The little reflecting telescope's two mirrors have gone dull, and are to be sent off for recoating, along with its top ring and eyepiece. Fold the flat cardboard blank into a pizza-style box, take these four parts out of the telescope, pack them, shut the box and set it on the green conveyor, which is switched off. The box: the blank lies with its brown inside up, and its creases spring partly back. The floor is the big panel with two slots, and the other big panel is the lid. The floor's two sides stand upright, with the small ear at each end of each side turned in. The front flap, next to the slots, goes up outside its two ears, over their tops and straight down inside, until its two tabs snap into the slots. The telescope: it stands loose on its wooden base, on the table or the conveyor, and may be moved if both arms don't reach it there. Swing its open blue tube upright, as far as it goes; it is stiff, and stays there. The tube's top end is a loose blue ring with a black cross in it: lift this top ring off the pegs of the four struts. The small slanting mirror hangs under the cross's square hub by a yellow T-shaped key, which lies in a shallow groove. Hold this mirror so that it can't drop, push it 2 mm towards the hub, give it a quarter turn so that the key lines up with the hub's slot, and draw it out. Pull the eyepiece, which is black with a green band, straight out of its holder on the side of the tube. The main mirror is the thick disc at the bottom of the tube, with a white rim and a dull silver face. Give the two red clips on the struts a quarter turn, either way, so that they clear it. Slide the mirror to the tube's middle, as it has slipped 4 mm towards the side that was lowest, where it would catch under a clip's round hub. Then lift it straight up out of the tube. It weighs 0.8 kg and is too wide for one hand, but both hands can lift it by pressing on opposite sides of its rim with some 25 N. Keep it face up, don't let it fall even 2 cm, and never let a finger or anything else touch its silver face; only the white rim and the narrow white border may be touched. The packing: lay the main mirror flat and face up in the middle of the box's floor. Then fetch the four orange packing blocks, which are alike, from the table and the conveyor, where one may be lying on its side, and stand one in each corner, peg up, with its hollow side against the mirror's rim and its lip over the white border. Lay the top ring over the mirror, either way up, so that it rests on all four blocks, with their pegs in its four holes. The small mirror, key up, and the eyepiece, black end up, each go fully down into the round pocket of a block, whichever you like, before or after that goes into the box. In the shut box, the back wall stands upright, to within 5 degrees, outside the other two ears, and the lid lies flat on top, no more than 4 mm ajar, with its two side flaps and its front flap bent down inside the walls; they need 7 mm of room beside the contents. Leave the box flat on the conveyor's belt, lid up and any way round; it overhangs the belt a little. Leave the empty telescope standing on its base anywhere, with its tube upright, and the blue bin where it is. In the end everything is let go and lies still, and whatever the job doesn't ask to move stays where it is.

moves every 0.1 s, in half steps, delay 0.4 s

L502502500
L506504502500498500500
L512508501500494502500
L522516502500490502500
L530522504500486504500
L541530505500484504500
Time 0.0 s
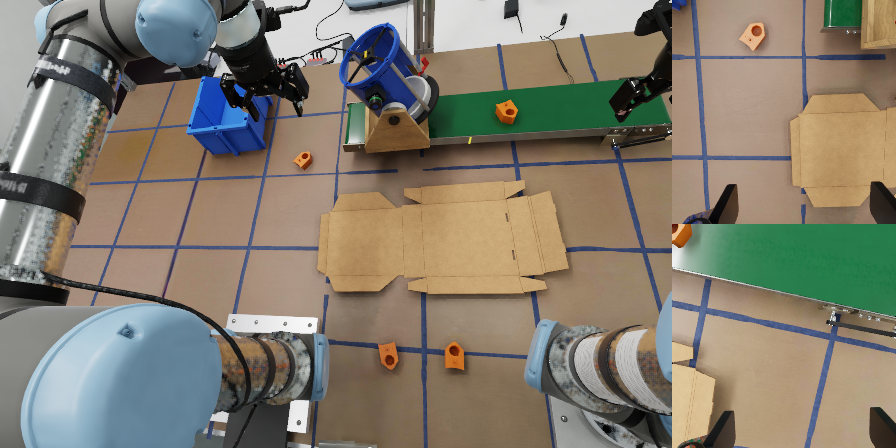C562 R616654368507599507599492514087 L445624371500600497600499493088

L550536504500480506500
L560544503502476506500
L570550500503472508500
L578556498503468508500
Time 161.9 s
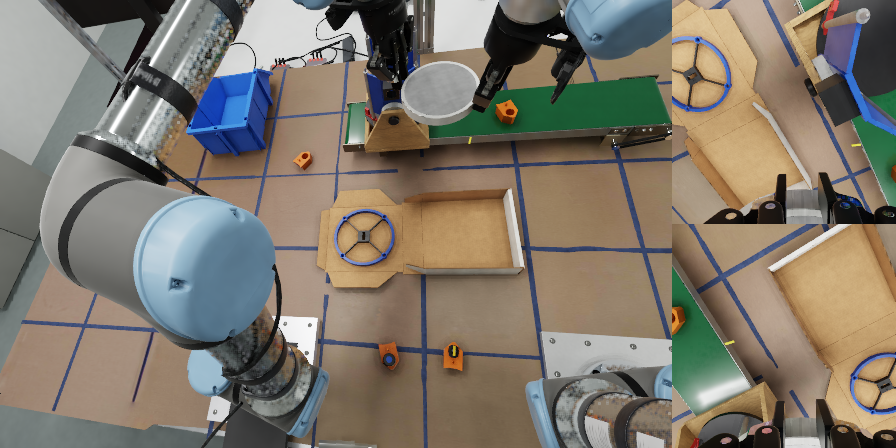C562 R539628364486599509446500416024 L506628385514599491553500585025

R502530476500504500500 L518530474500506500500
R502534476 L518534474502506500500
R502536478500504500500 L518536474
R500538478 L518536474502506500500
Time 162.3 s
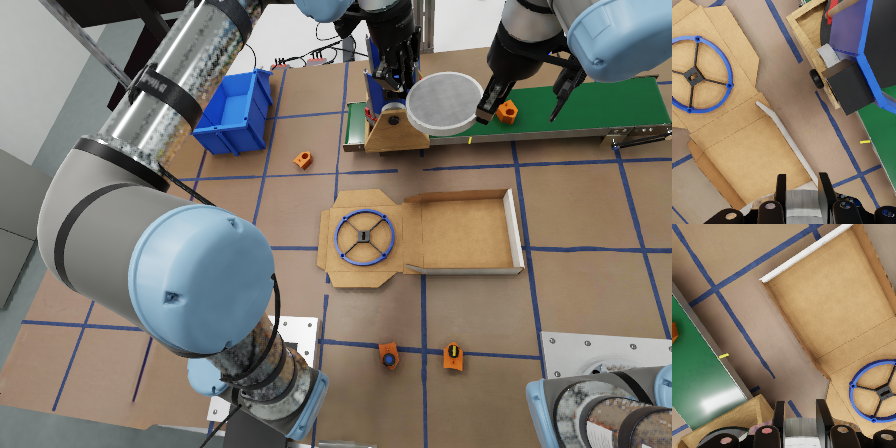C562 R541632360487599509444500417024 L508631382513599490556501583025

R499530482 L516530479
R499530482502504500500 L516530479
R501530482 L516530479500506498500
R500532480502504500500 L518532476
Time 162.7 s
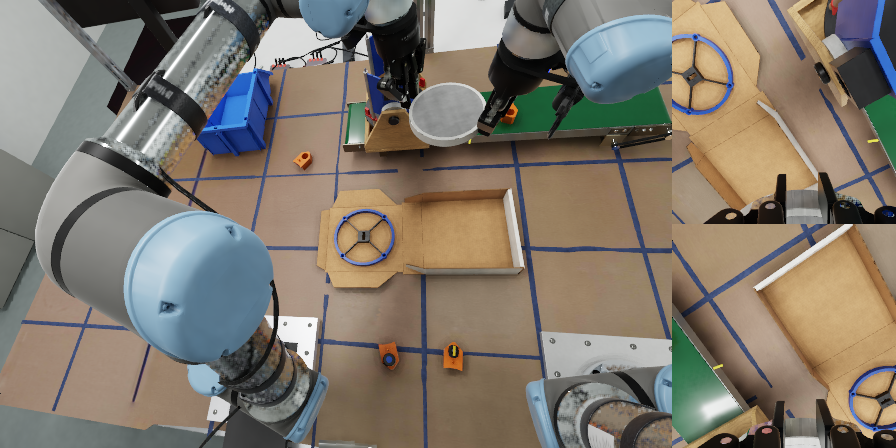C562 R541636357488599508442500418024 L509635380512599491557501582025

R500534478 L518534474500506498500
R502536478500504500500 L518536474502506500500
R502538478 L518538474502506500500
R501530482500504502500 L516530479
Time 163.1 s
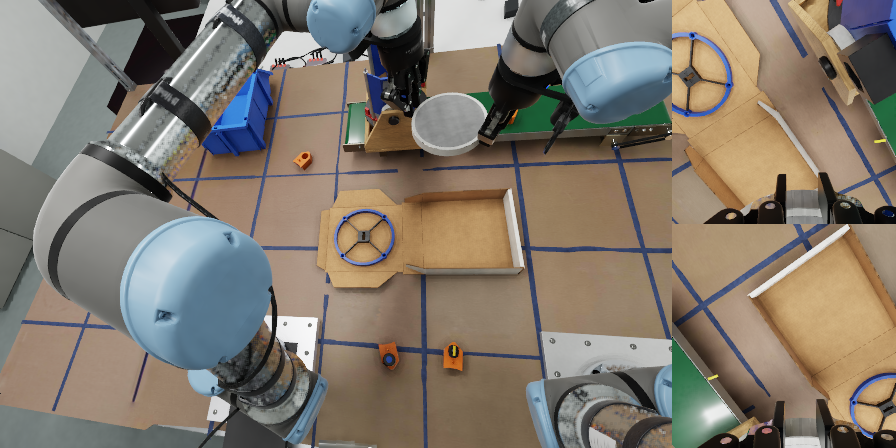C562 R542641355489599508441500419024 L510640378511599491559501581025

R501530482 L516530479
R501530482502504502500 L516530479500506500500
R501532482502504500500 L518532476
R500536480 L518534476
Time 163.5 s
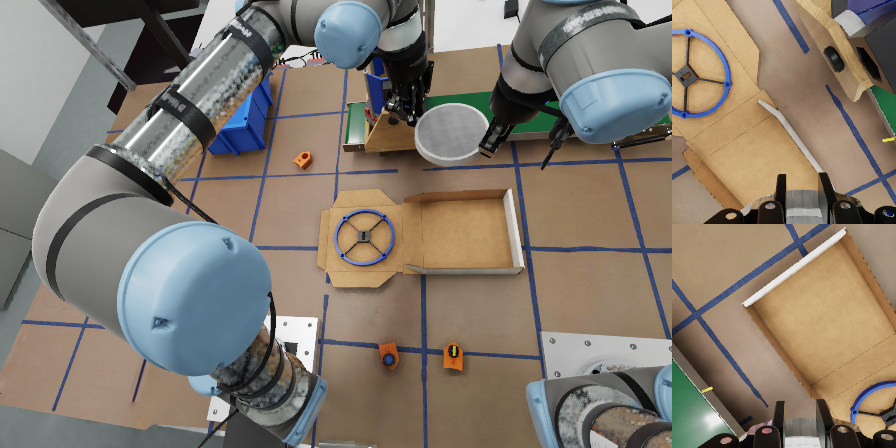C562 R543645352490599508440500420024 L511644376511599491560501580025

R502536480502504500500 L518538474500506500500
R500538478500504500500 L518540474500506500500
R501530482 L516534479
R501530482500504502500 L516534479
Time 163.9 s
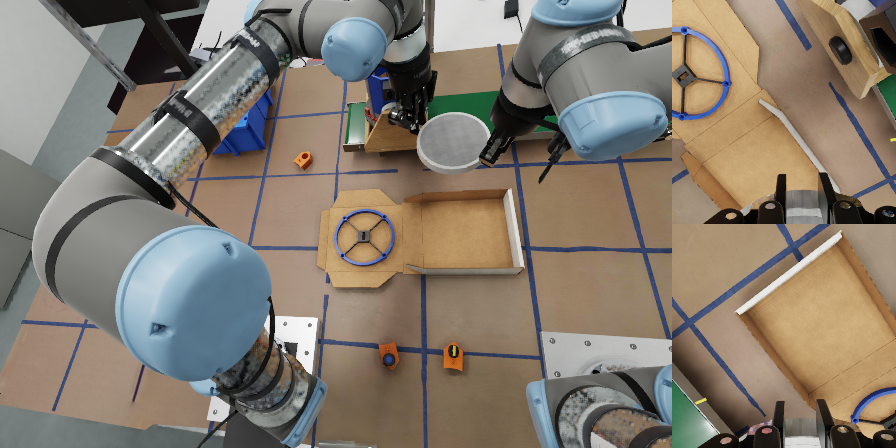C562 R544650349490599508438500422024 L513649373510599491562501579025

R501530484 L516536479500506498500
R501532482502504502500 L518538476
R501534482 L518540476502506500500
R502536480502504500500 L518540474502506500500
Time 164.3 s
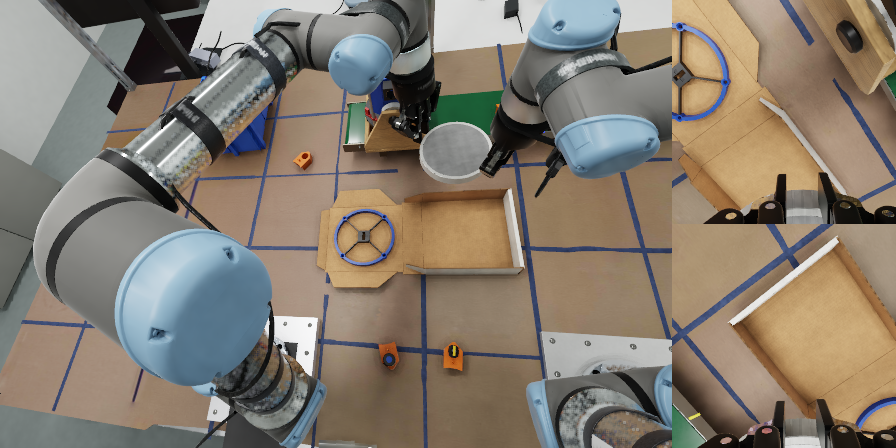C562 R545654347491599507437500423024 L514653371509599492563501578025

R502536480502504500500 L518542474502506500500
R501528484 L516534479
R501528484502504500500 L516534477
R501530484 L516534477500506500500
